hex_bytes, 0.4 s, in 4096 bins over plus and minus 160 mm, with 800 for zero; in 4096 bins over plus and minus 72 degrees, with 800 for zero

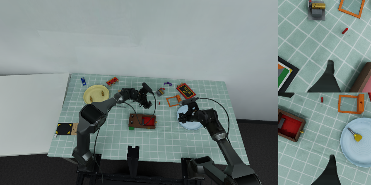R 279 816 364, -10 90 43, 95 -4 31, 58. L 80 919 505, 52 82 23, 53 -10 -84, 64. Camera 1025, 2 85 53, 100 -3 0

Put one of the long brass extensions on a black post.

8008008008008008006847D058979D8C18966D9732
